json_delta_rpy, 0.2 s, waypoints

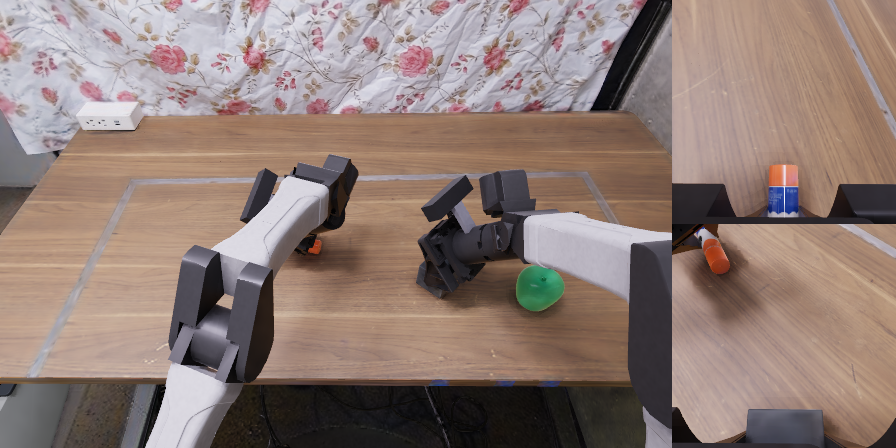R 472 -145 32, 46 51 -72, 73 -68 -2, 53. L 563 127 18, 41 61 -68, 91 -27 31, 23. Camera 20 29 643, 68 1 -73, 0 -100 -1

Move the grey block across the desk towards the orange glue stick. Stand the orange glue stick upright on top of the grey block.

{"right": {"position": {"x": -1.2, "y": 25.9, "z": 25.7}, "rotation": {"roll": -0.1, "pitch": -0.8, "yaw": 0.1}, "grip": 0.16}, "left": {"position": {"x": -6.4, "y": 12.3, "z": 29.6}, "rotation": {"roll": -7.1, "pitch": 0.4, "yaw": 1.1}, "grip": 0.00}}
